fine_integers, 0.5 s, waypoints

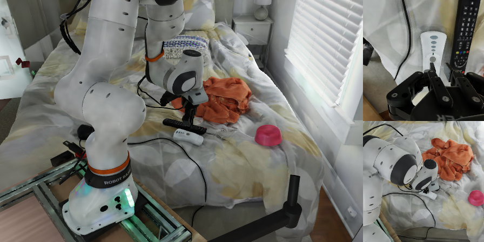R 468 160 95, 7 10 -99, 88 46 11, 25. Camera -284 -615 825, 56 62 -55, 74 -67 0
46813,16008,9490,16141,26741,1869,2526

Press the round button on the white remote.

46777,16082,9131,16184,26809,1802,2528
